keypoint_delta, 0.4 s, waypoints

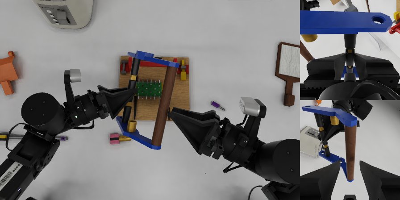R 50 432 78, -88 1 48, -21 -90 -38, 37. L -39 515 146, 90 10 42, -30 84 45, 16. Camera 759, 0 97 24, 100 0 0

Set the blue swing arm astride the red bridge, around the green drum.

R478500513501502502500494498 L500500500505487493495513507
